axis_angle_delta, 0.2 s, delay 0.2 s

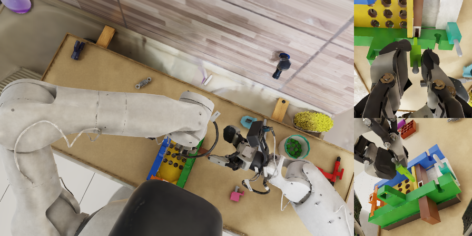R 346 -49 156, 4 99 -13, 81 -11 -57, 120. L 318 20 151, -4 -4 -100, 100 4 -4, 12. Camera 189 1 1060, 19 8 -98, 40 -91 0

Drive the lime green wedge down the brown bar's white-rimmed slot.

right position: 0.0 0.0 0.0; rotation: 0.57 0.73 -0.39 0.1; gripper: 12.0
left position: 0.0 -0.3 -0.8; rotation: 0.62 -0.58 -0.53 3.4; gripper: 0.0
